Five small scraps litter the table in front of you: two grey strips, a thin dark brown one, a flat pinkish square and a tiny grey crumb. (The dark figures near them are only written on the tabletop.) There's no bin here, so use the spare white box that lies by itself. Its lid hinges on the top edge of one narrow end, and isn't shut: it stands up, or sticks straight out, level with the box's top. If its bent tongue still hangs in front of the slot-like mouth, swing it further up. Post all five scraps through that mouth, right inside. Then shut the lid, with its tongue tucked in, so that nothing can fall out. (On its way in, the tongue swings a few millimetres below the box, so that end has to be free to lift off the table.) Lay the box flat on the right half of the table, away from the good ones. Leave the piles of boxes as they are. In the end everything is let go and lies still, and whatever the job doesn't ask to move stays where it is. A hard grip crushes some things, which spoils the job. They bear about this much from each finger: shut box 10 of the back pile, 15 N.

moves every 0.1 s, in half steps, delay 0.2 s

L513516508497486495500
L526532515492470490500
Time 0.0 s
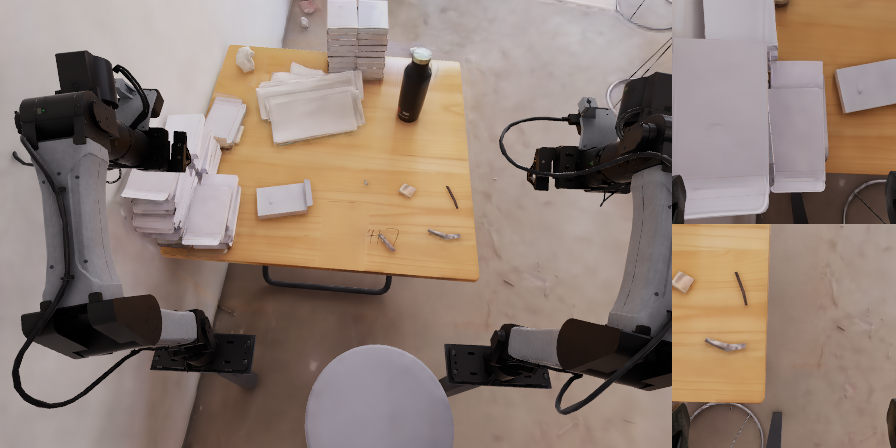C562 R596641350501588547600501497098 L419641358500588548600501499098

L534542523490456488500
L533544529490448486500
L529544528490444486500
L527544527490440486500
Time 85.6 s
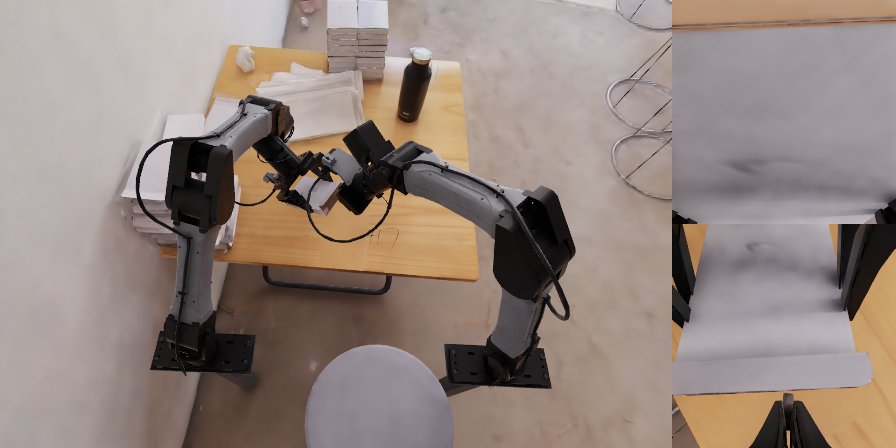C562 R501688367457587523555505583006 L490694371566564462551498586086

R495462503509496508500 L484528501499502514500
R495464503507496507500 L489518502500502510500
R498464502507496507500 L494506501
R498468502505498507500
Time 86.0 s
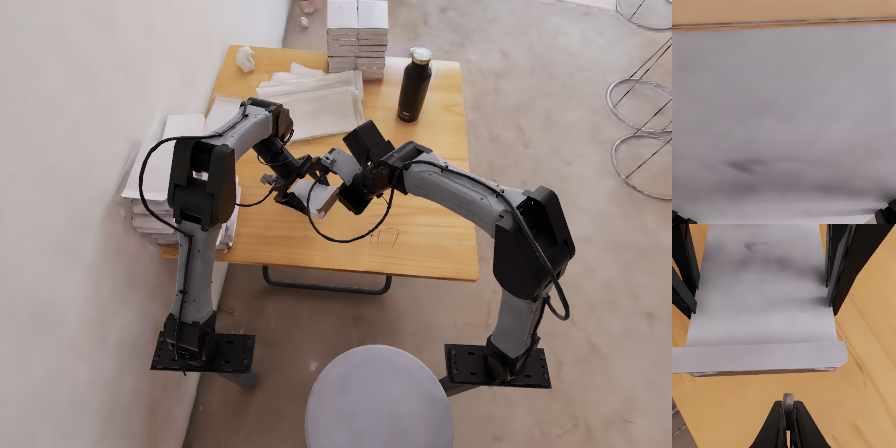C562 R501688367456587524554504584006 L487698371562568461552501585086

R496474501505498507500
R496488501
hold
hold
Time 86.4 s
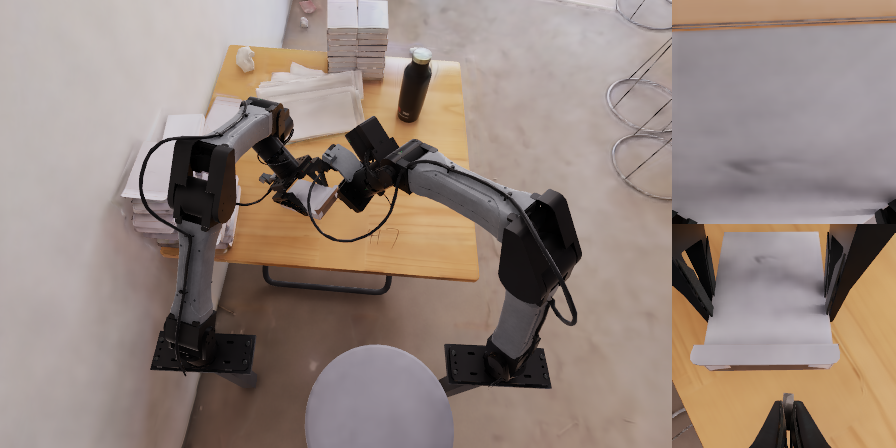C562 R500684367453585525552504585006 L487699372560570461553502585086

hold
R513500498498496500500 L504498499496498491500
R521500498498492500500 L507498497493496484500
R527500495498490500500 L507496497491494480500
R526500493498490498500 L507496495491494480500
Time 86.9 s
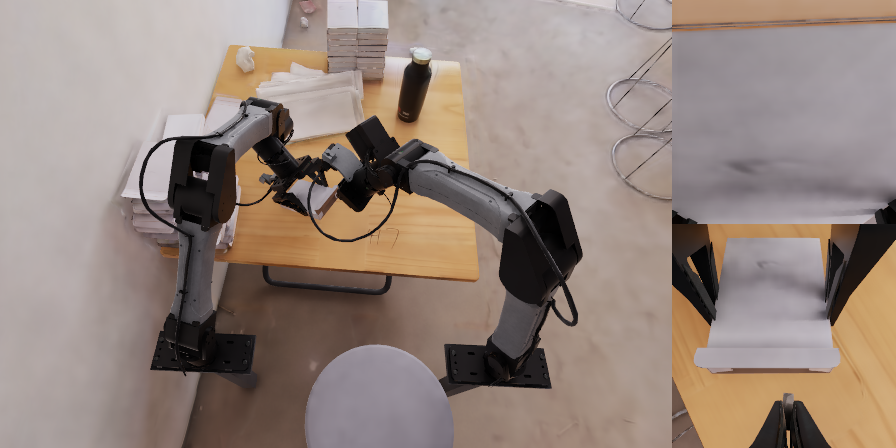C562 R501683367452584525551504586006 L487699372561569461552502585086

R519506487498492498500 L506498491493496484500
R508516491496494497500 L506502487487496481500
R501522496 L507502485484496477500
R498522500 L507502485482494474500
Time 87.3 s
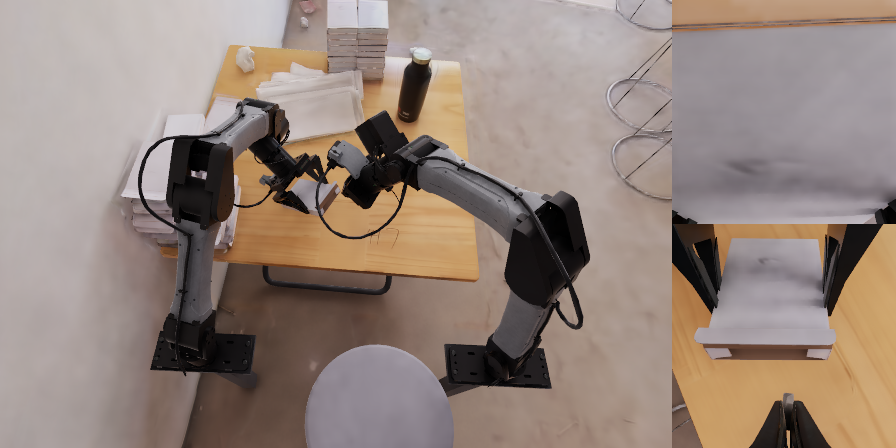C562 R503681367450583524548504588006 L487697372567563461550501587086

R498522500 L509500483481492468500
R500522500 L511496482481490462500
R500522500 L511496486485494469500
R500522500 L508498491492496478500
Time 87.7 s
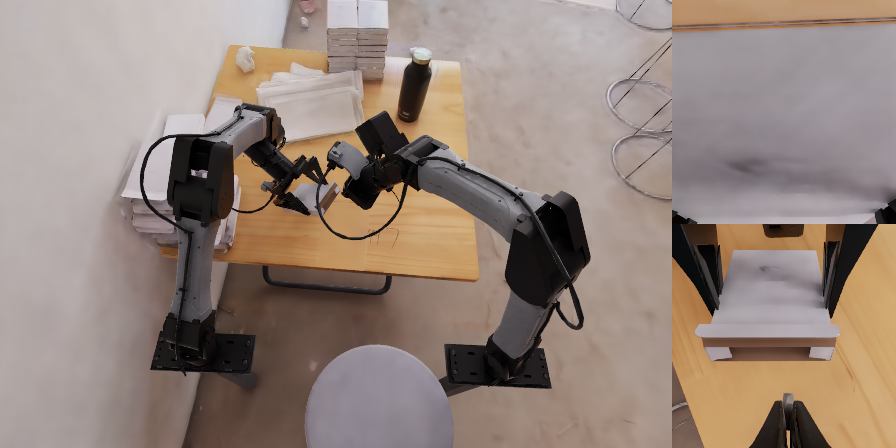C562 R503681367450583523547504588006 L488697371575552459547502588086

R500522500 L507496493496498487500
R500522500 L505496493498498491500
R500522500 L503498492497498493500
R500518500 L501500492497498495500
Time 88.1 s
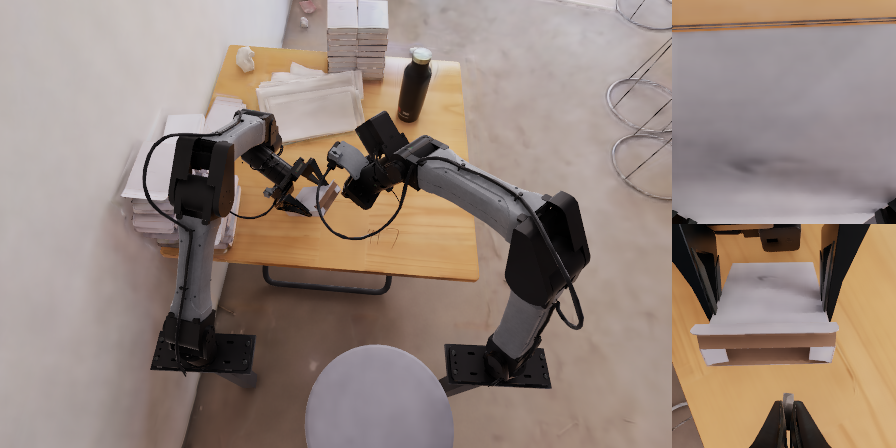C562 R503681367450583523547504588006 L488697371580544458546502589086

R500510500 L501500494
R500504500
hold
hold
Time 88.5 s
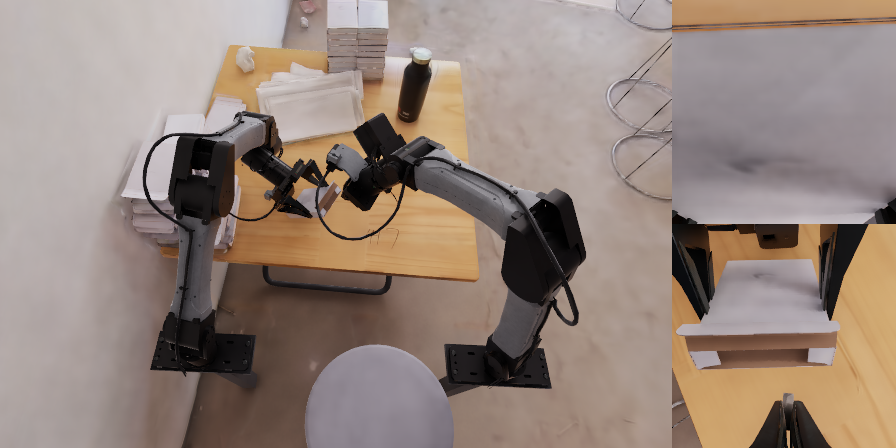C562 R503684367451584522547505588006 L489697370581542458545503589086

hold
hold
R493508503
R488514508498500502500
R486518510
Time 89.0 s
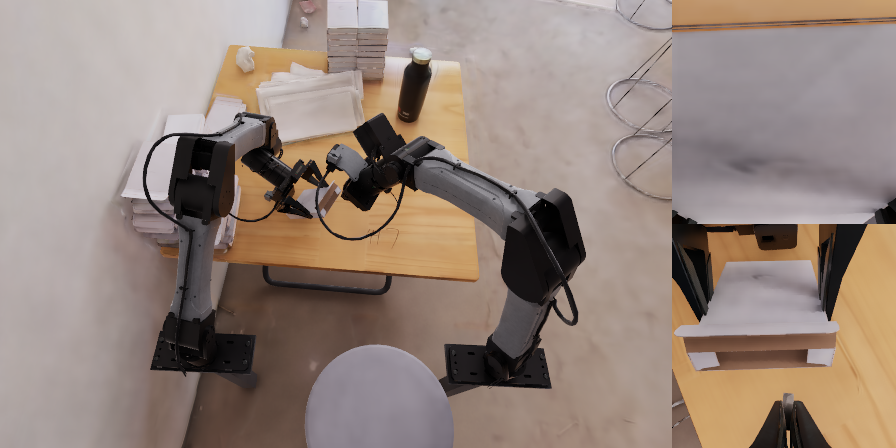C562 R503684367451584522547505588006 L489697370581541458545503589086

R484514509
R486500510
R488490508
R488484508
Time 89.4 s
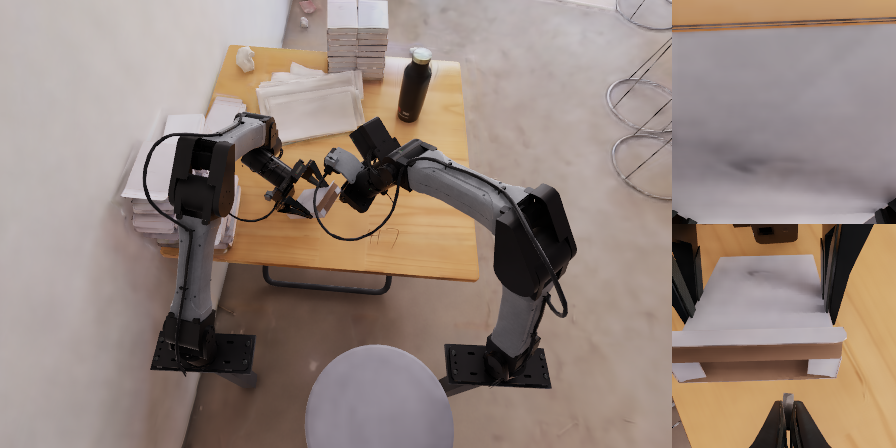C562 R502689368452585520547506588006 L489697370581541458545503589086

R488482508
R488482508
R486480508
R484482509
R484490509
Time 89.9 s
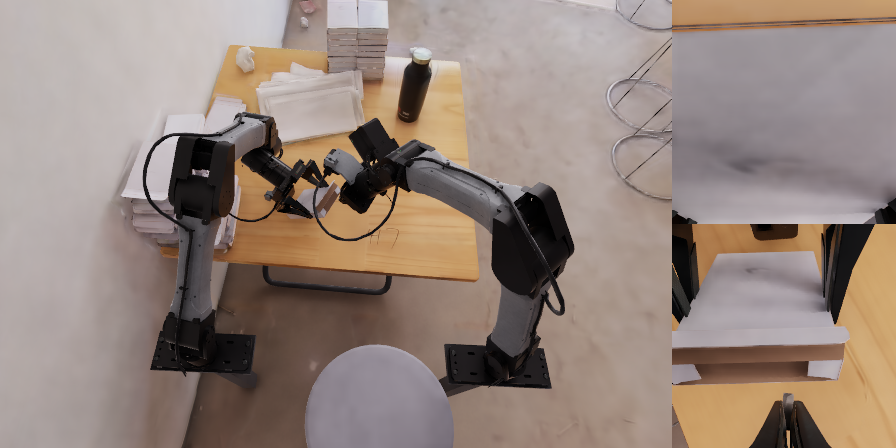C562 R501690368452585520547506588006 L489697370581541458545503589086

R483500505
R483506503
R481504503
R481502503
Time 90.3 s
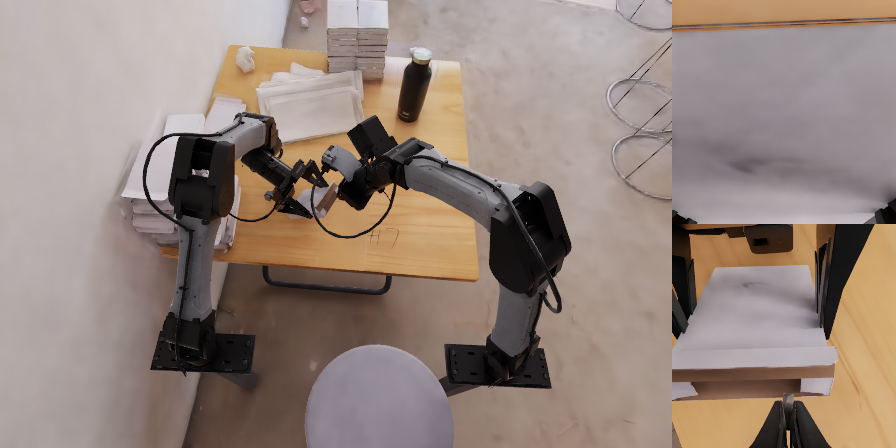C562 R500689370451585521547506588006 L489697370581541458545502589086

R486500501
R490498500
R492496499
R492496499
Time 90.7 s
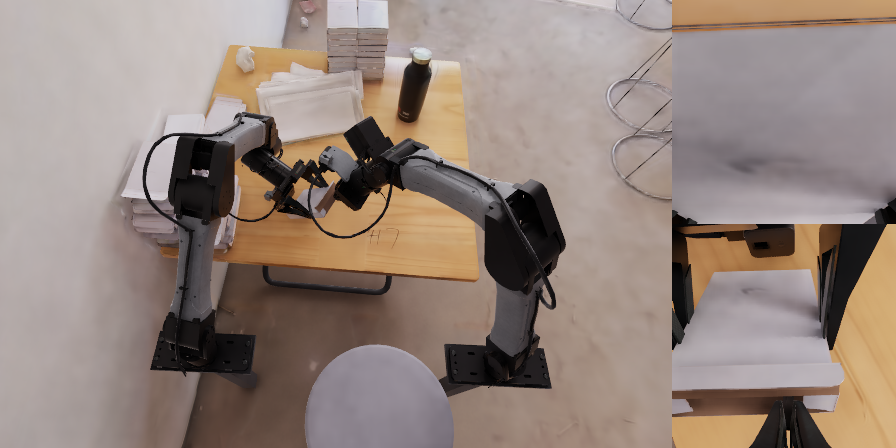C562 R498690370450584521547506588006 L489697370581542458545502589086

R492498499
R494498499
R496498499
hold
hold
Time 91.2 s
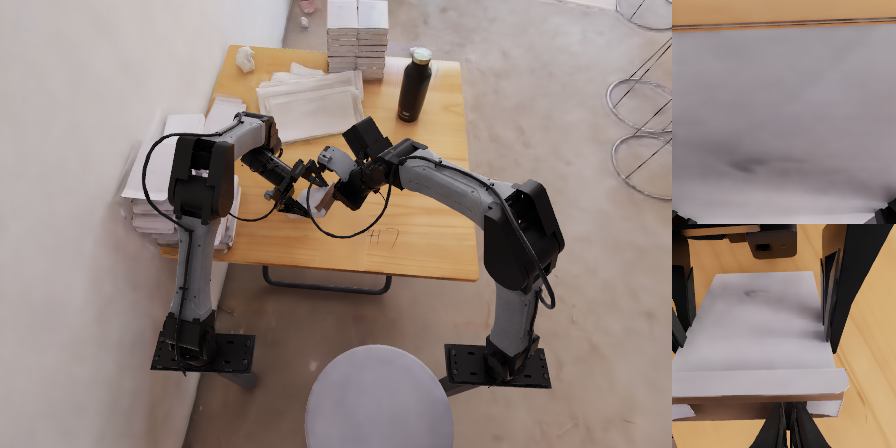C562 R498690370450584521547506588006 L489697370581542459545502589086

hold
R498498498500500498514
R496498497500500498507
hold
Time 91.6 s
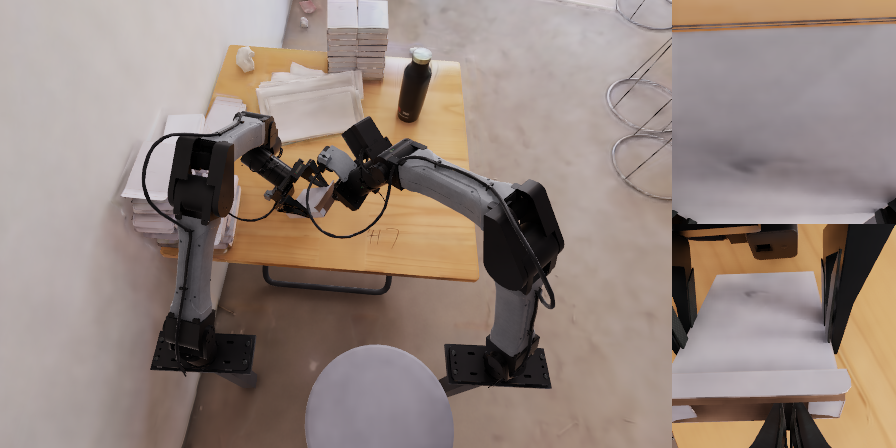C562 R497690370450584520547506588008 L489697370581542459545502589086

hold
R511490494
R521482488
R538468481
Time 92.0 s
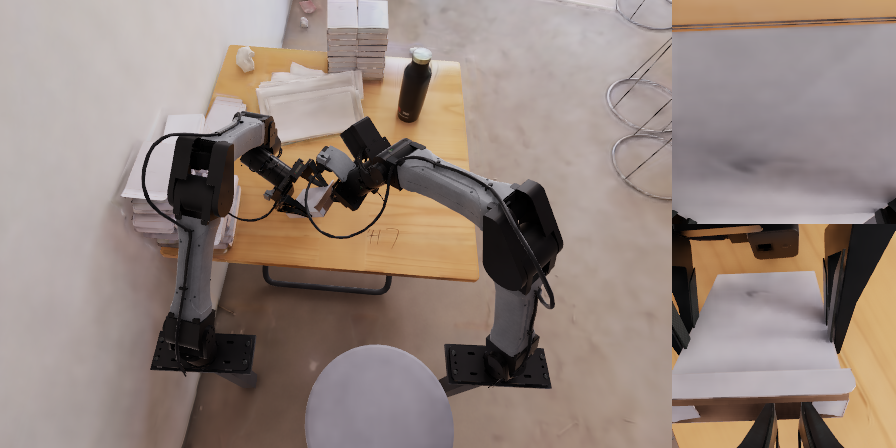C562 R497690370451585521547506588013 L489697370581542459544502590086

R554452473
R549454478
R535468486
R528492491
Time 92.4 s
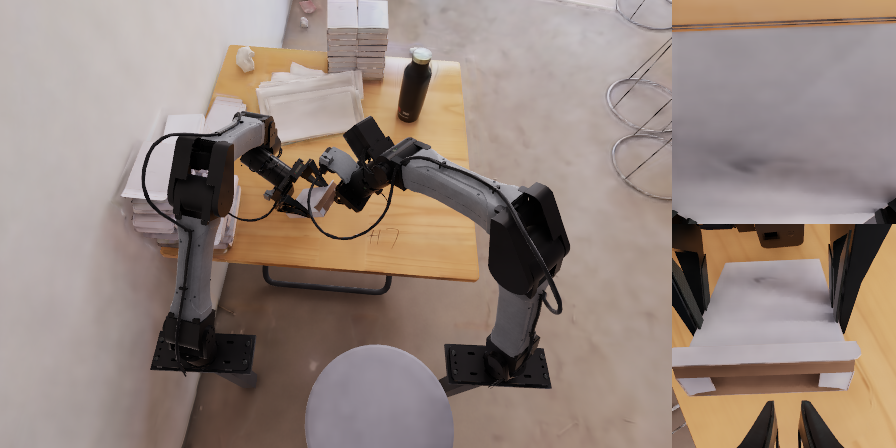C562 R500687367451585520547506588013 L489697370581542459544502590086

R525504488
R524504490
R524502490
R518496493
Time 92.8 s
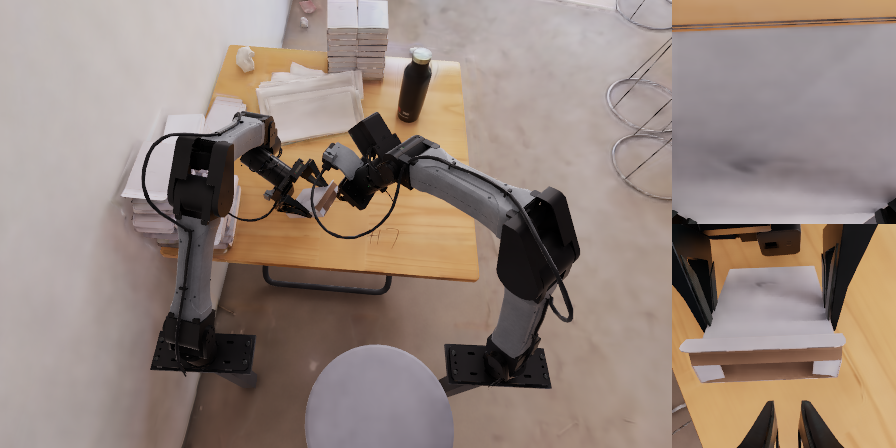C562 R501684367451584521547506588013 L489697370581542459544502590086

R509490496
R505492497
R503498496
R502504498
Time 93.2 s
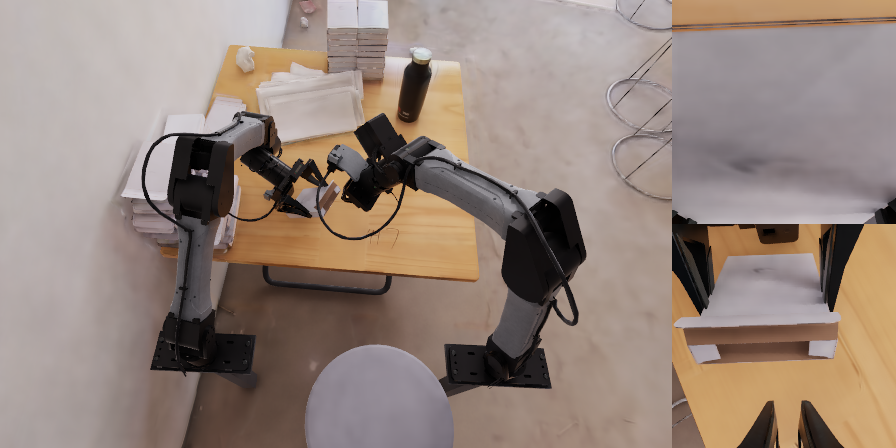C562 R503684366451585521547506588013 L489697370581542459544502590086

hold
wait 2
R521502494503500505500 L515502497503500505500
R543502486506502509500 L530504493506500509500
R566496482508502512500 L549504487509502518500
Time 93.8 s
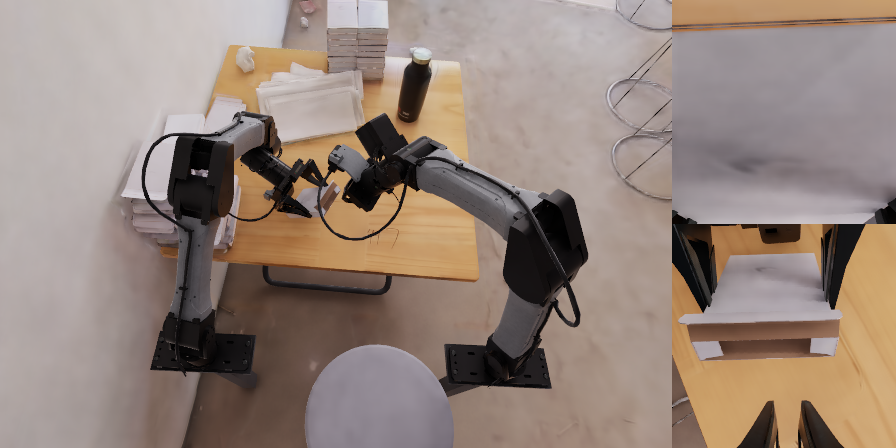C562 R504684366450584520547506588013 L489697370581542459544501590086

R573488481508500512500 L563504479508502524500
R558490484507498507500 L553506479504500525500
R555498486507496507495 L551512479500498531500
R560506483509496508495 L556522484504496535500
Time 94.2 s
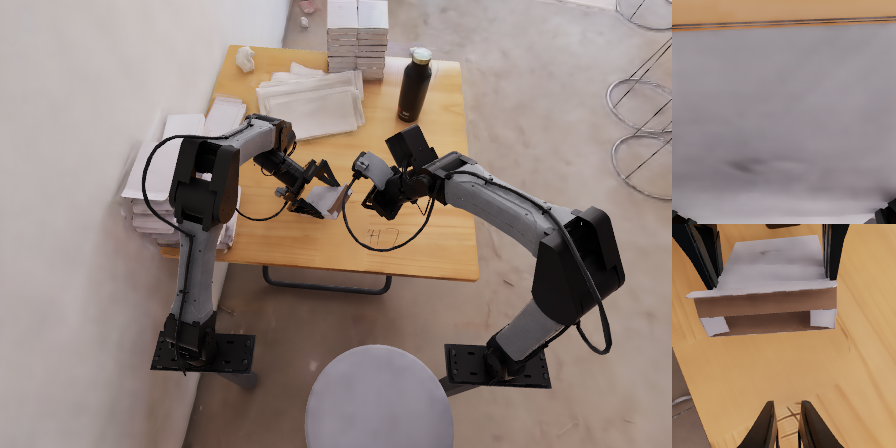C562 R516684362447582524549506587013 L497698370578549462546494589086

R558506484507498507500 L552522485504496533500
R555504486507496507500 L559524480506496536500
R555508488509496508500 L562528485512496537500
R553512487509496508500 L561528489512496535500
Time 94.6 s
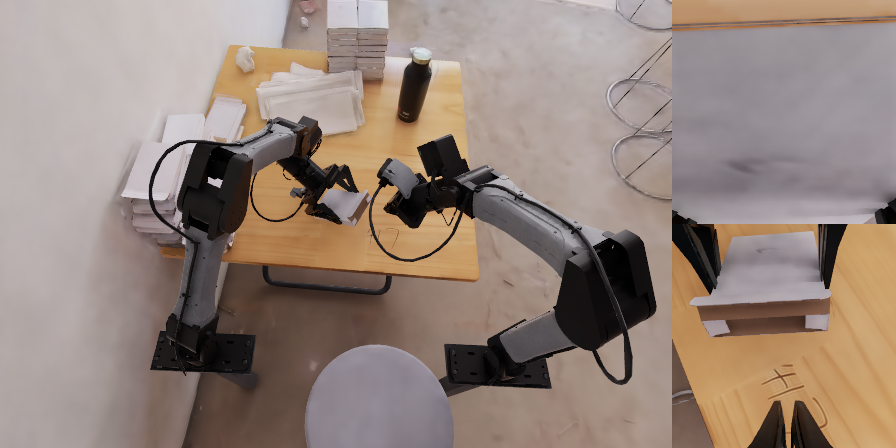C562 R528685359445579527550505587007 L507700367571560464548496588086

R551516487509496508500 L565526492516496535500
R553520489508496510500 L570524505520494534500
R547520490507496507500 L565528510520494532500
R538520491507494507493 L560542507517494532500
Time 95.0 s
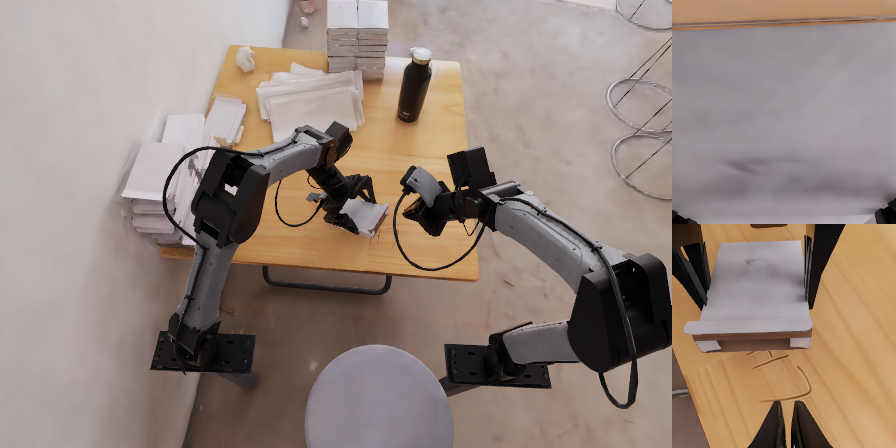C562 R539688357443576531551504586007 L518703362560572467550499587086

R530518493507494507493 L549554509513492531500
R525518495507494507500 L541554510513494529500
R519516495505494505500 L533546508512494525500
R511510498503494505500 L523536510509496518500
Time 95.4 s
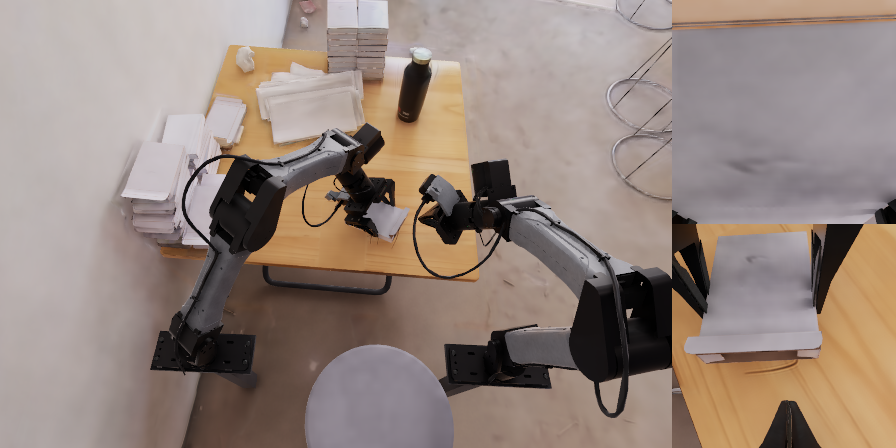C562 R547692356441573533552503585000 L528705362552581473550497587086

R506508501503496505500 L519536510507496516500
R504508503503496505500 L517536509507496516500
R504512501 L517536505505498515500
R504514501 L518534501505498515500
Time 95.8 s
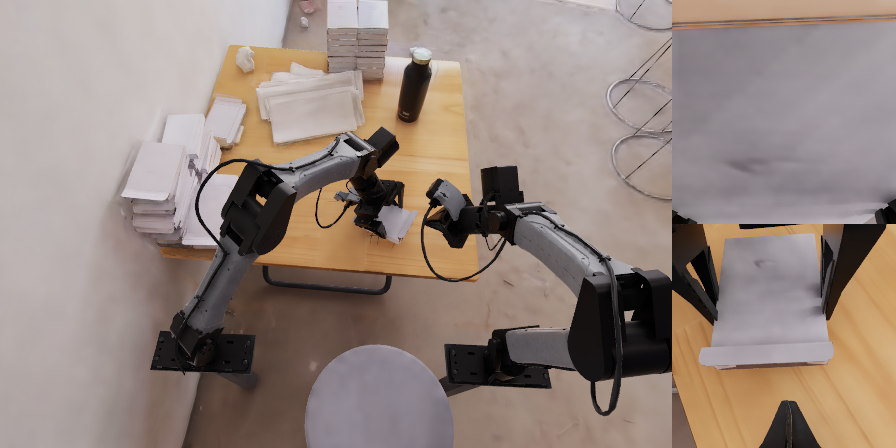C562 R550693355439571534551503586000 L533707362547585478549496587086

R506514501502498502500 L518534501505498515500
R506516501 L518534503505498515500
R504514501 L515532505506498513500
R500510502 L509532506504498511500
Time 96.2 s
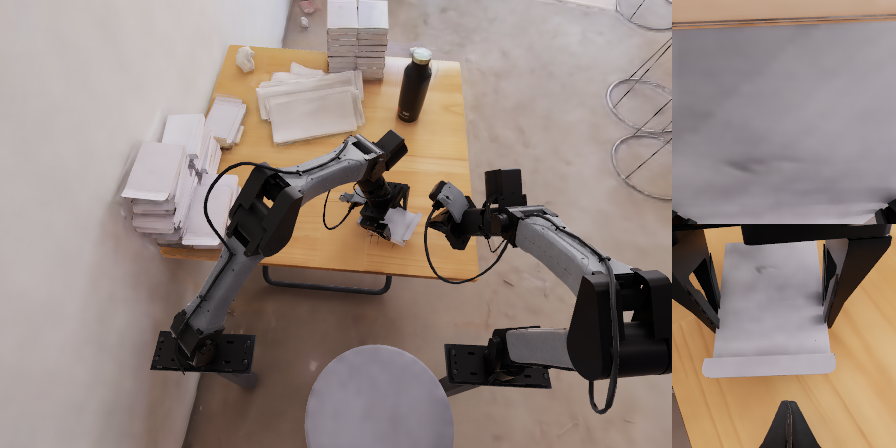C562 R551695355438570535551502586000 L535708361544587479549496587086

R498508502 L503528505502498509500
R498508502 L501526506502498509500
R498508502 L501526504502500509500
R498510502 L501526504502500509500
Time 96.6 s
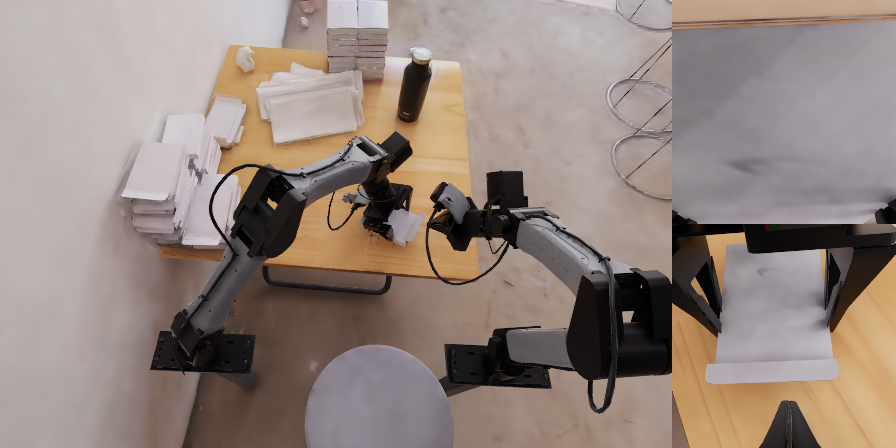C562 R552695355438570535550501586000 L537709361543588480549496587086

R500508500 L502524502503500507500
R500506500 L502514500
L502504502
hold
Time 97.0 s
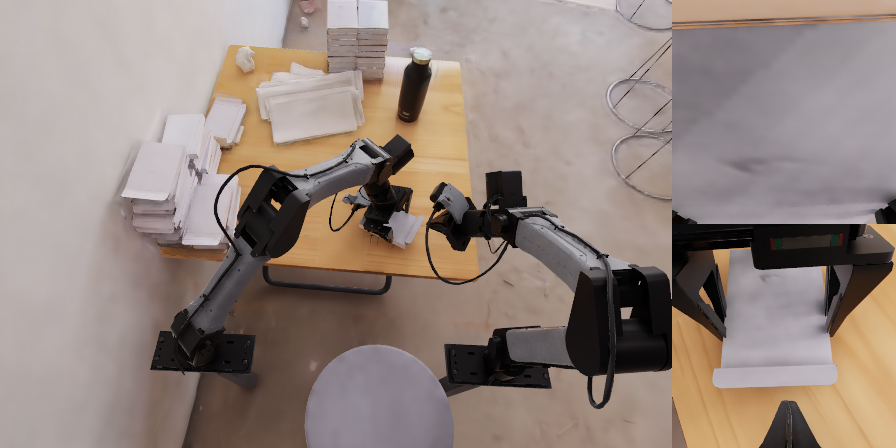C562 R552696355437570535550502587000 L537712362540590481549497587086

hold
hold
hold
hold
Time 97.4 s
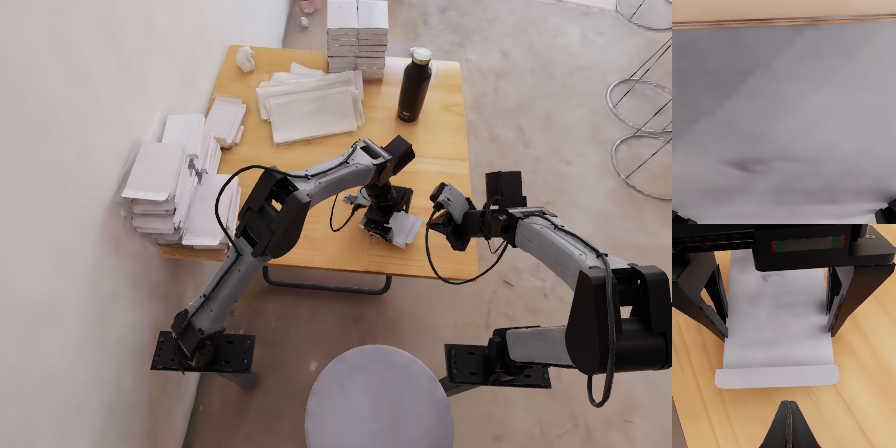C562 R552696355437570534550502587000 L537712362539590482549497587086

hold
R482516511502500502500
R465532522503498505500
R461542515
R460540507491500502500
R478526500494504501500
R492520497494506499500
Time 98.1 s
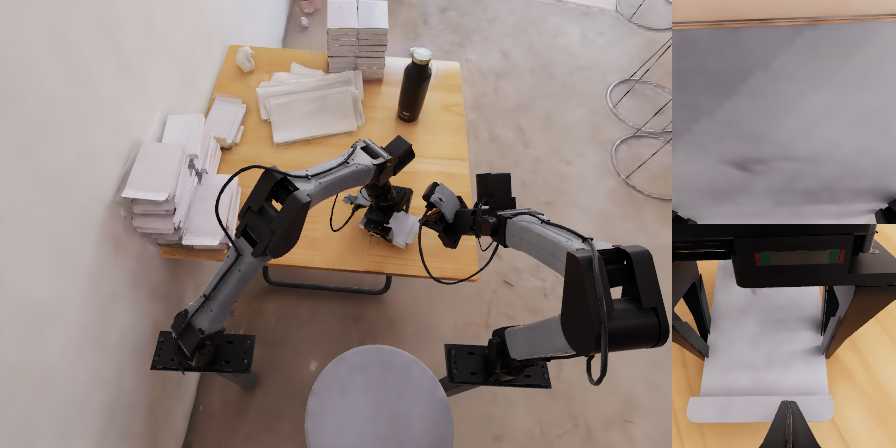C562 R548700359436567537548499588000 L537712362539590482549497587086

R508516491494506497500
R516512489494504497500
R523514488
R523516486
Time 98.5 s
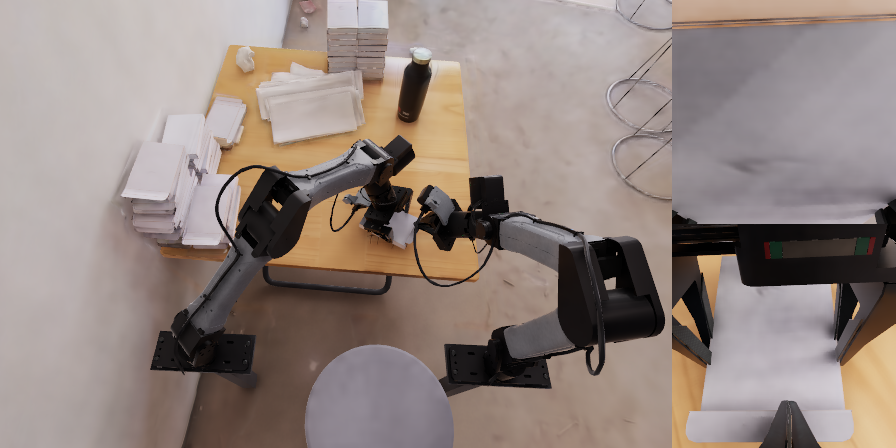C562 R546703359434567535548501588000 L537713362539590481549497587086

R519518487
R514520488 L500496498
R509520494 L500496498
R507522497 L500496498
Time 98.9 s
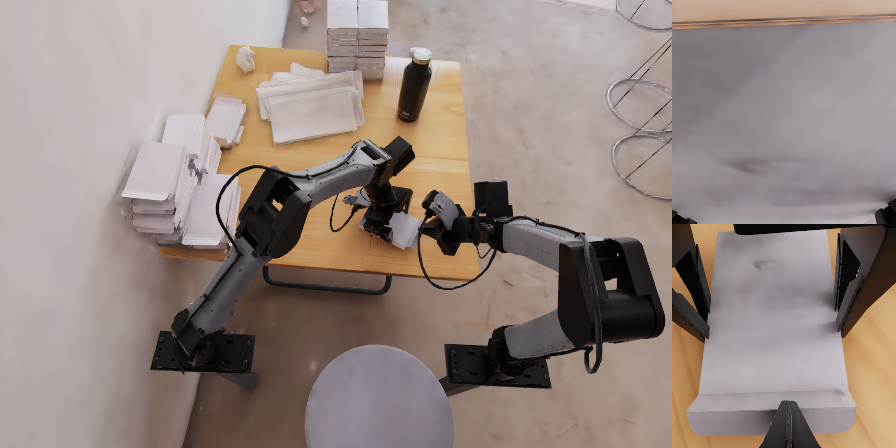C562 R549706357436568535550503587000 L536713362539590482549497587086

R503520496 L500496498
R500518498 L501496496
R498516498 L500496498
R498518498
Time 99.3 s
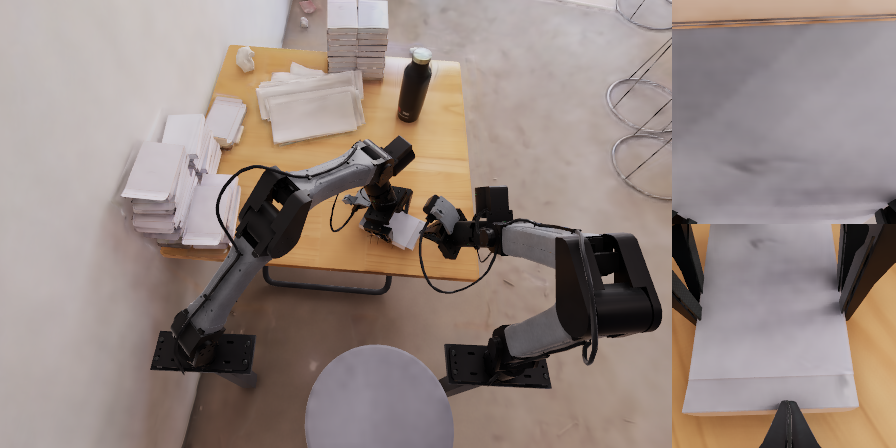C562 R550709357436568535549502587000 L537713362539590481549497587086

R496518497
R498512498
R498506498
hold
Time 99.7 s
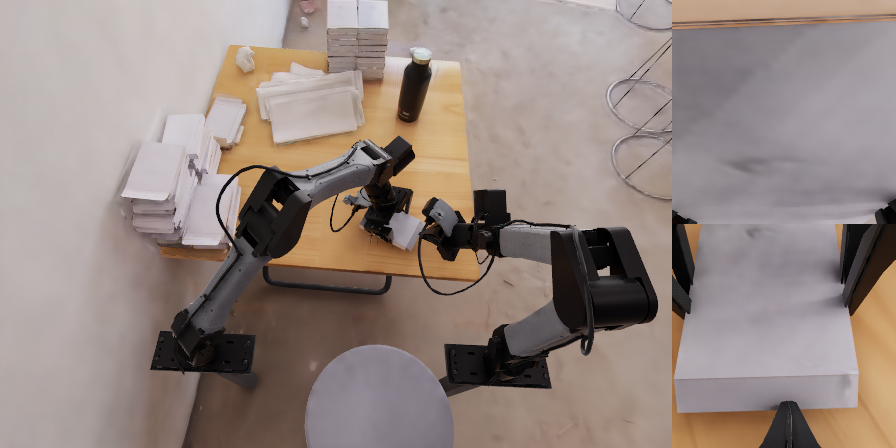C562 R550712357436568535549502587000 L537713362539590481549497587086

hold
R494502501
R487504504
R489504502
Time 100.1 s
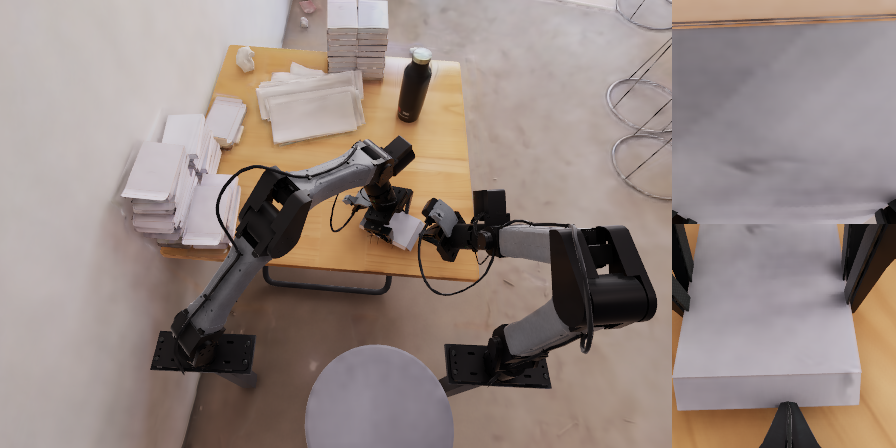C562 R550712357436568535549502587000 L537713362539590481549497587086

R487504502
R485504505
R485504505
R486502508
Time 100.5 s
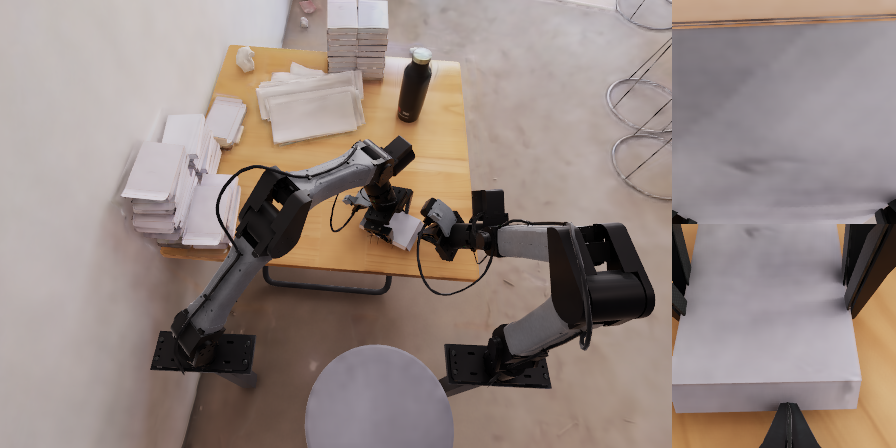C562 R549713357435568535549501587000 L537713362539590481549497587086

R490498508
R494498509
R496496509 L500496502
R496496509 L500496502
